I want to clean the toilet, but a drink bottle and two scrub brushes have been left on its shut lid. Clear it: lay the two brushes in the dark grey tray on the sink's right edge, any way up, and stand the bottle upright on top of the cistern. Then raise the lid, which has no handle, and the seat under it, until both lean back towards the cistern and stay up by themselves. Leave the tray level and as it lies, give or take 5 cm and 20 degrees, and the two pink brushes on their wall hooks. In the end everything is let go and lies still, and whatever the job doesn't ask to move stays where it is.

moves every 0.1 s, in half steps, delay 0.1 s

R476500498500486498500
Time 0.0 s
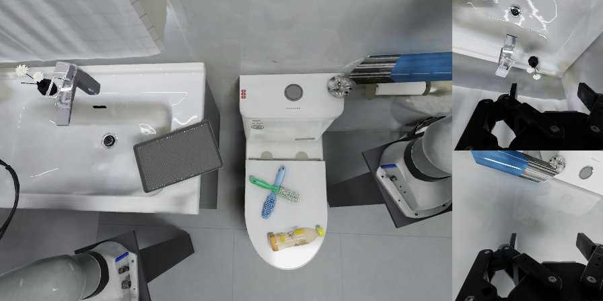C576 R605625352485588545405499470087e631612212 L344622294483586547405498468088e405582154

R452500496500474496500
R410498491500456496500
R389496489500442494500
R369494481498436494500
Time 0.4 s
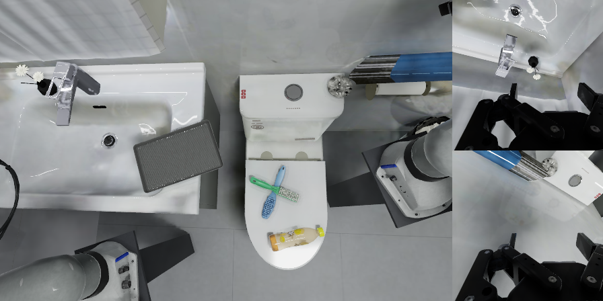C576 R593625350477588541415502448087e639609216 L344622294483586547405498468088e405582154

R365494479498438494500
R364496473498442494500
R368500469498446494500
R369506463496450494500
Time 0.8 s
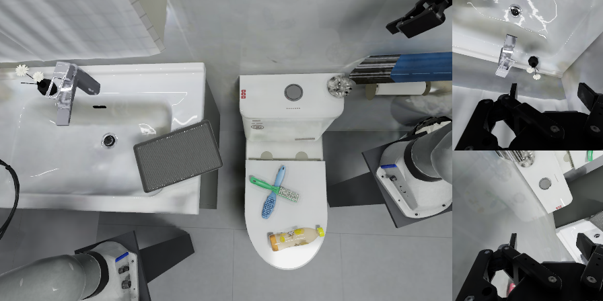C576 R566625345466590527447505416087e655595232 L344622294483586547405498468088e405582154

R369510461496454494500
R371518455496458494500
R375522452496460494500
R380530446494464496500
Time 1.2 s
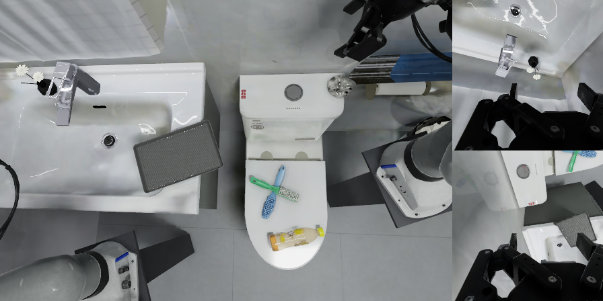C576 R539628336464592513478505403087e655578251 L344622294483586547405498468088e405582154

R380536444494466496500
R386546441495468494500
R391550437495470494500
R397556433494474496500
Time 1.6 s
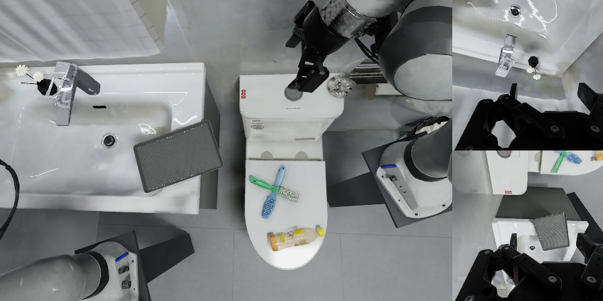C576 R516637324467594501503502400087e643563267 L344622294483586547405498468088e405582154

R401562430494476496500
R410574426494478496500
R414576427493480493500
R424584426493480493500
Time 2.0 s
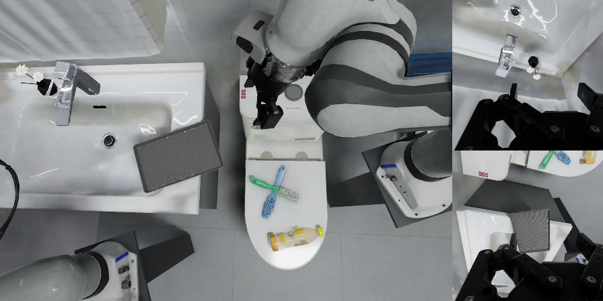C576 R497651309472596491520497402087e624555278 L344622294483586547405498468088e405582154

R430586424492482495500
R438594425492486495500
R446598423492486495500
R454602424493488493500
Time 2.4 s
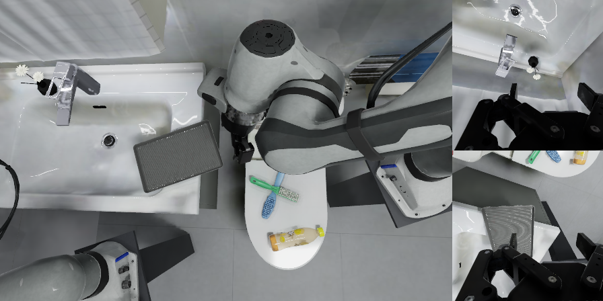C576 R484670293478596483532491406087e602554286 L344622294483586547405498468088e405582154

R460604425493490493500
R470608425493490493500
R474610426493492493500
R486612431493494493500
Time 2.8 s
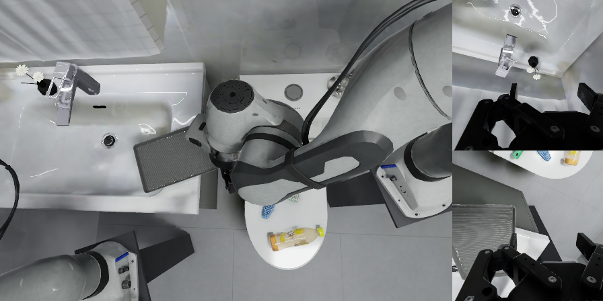C576 R478692277485596477539484409087e581560290 L344622294483586547405498468088e405582154

R492614431493494493500
R501616432493496493500
R507616434493498491500
R517618437495500492500
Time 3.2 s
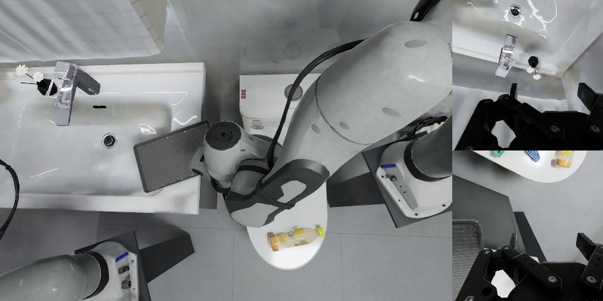C576 R478717263492595471541477412087e561571292 L344622294483586547405498468088e405582154

R521616439495500492500
R531616442495502492500
R536616447495502492500
R546614452497504492500
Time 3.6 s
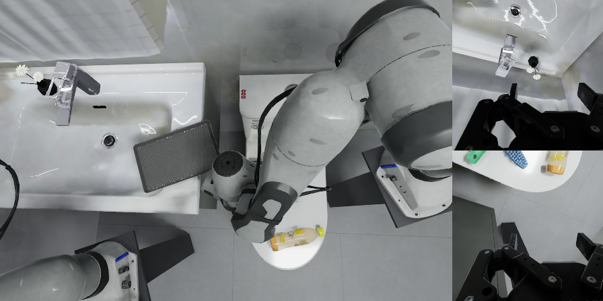C576 R485741251499595468539471413087e546586291 L344622294483586547405498468088e405582154

R550614452497504490500
R558610455497506490500
R562608457497506490500
R571606464499506490500
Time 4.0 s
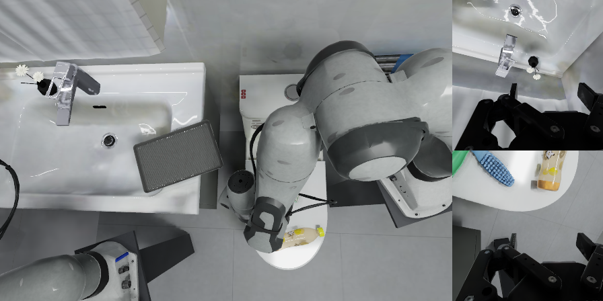C576 R497764241506594466533466412087e536605290 L344622294483586547405498468088e405582154

R575604464501508488500
R581598466501508488500
R585594469501508488500
R582582479501508490500
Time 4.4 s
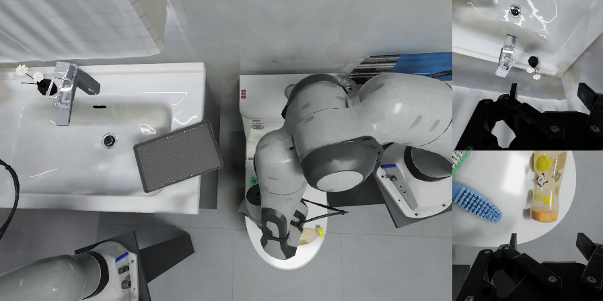C576 R515785234513593465526463411087e530623287 L344622294483586547405498468088e405582154

R574572482503508492500
R553550486502506494500
R539536489502504494500
R514514495
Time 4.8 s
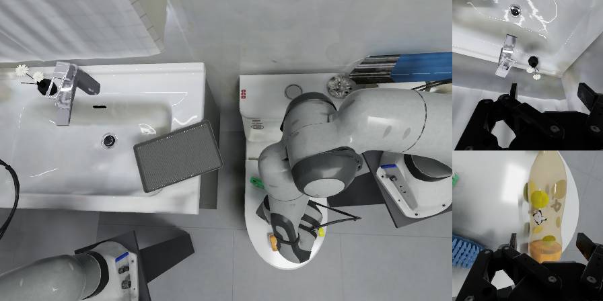C576 R530798231517592466519463409087e529637286 L344622294483586547405498468088e405582154

R502504498
hold
hold
hold
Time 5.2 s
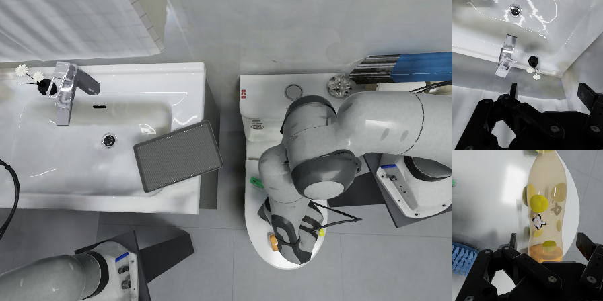C576 R531799231518592466518463409087e530638285 L344622294483586547405498468088e405582154

hold
R505514490500498500500
R512528481500496500500
R512540479
R509538485500496502500
R503532488
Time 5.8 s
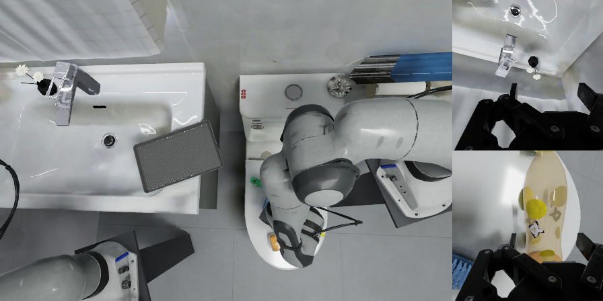C576 R533804227519592467520463409087e530643282 L344622294483586547405498468088e405582154

R505530490
R505532488
R505530488
R500518494
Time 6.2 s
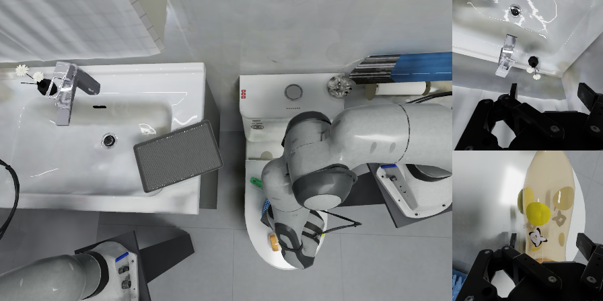C576 R534809225519592466521462410087e531649280 L344622294483586547405498468088e405582154

R498508500
hold
hold
hold
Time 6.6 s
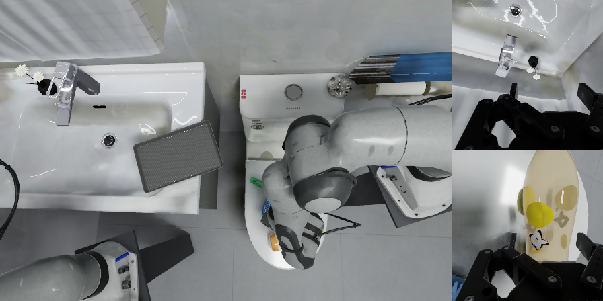C576 R534812224519592466521463410087e531651279 L344622294483586547405498468088e405582154

hold
R500500500500500500460
R502500500500500500460
R502500500500500500460
R500500500500500500460
